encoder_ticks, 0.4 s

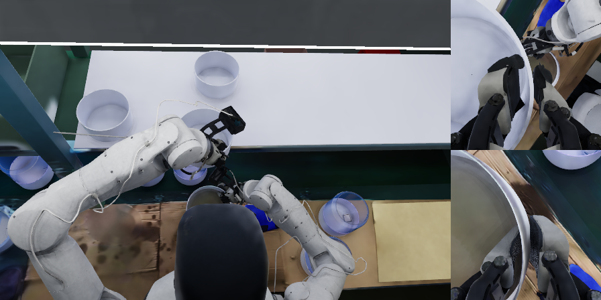R joints -46 -51 50 -112 -28 -2 72, 430 -63 205, 31 57 -76, 80 -59 -12, 7. L joints -50 -66 3 -86 -36 8 -70, 408 -49 553, 30 -47 -83, -85 -53 0, 9. Camera -7 26 1354, 47 -9 -88, -6 -100 7
1522,1469,2617,775,1726,2022,2869,7,1478,1302,2083,1064,1641,2135,1246,9

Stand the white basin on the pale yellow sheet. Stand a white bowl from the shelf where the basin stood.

1488,1606,2686,732,1818,1986,2849,0,1474,1367,2064,895,1621,2192,1293,0
